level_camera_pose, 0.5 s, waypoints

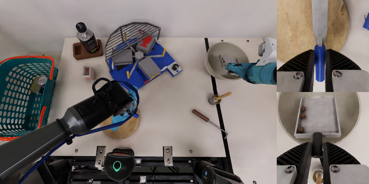R 375 449 216, 13 88 45, 95 1 -30, 16. L -42 526 81, 3 100 4, 46 -5 88, 15. Camera 588, 0 95 30, 100 0 0
R594612304513588545595501470016 L490631270503600504546495588015

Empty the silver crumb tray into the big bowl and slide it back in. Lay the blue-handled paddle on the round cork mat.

R595614306507597523595501470000 L490631270503600504546495588000
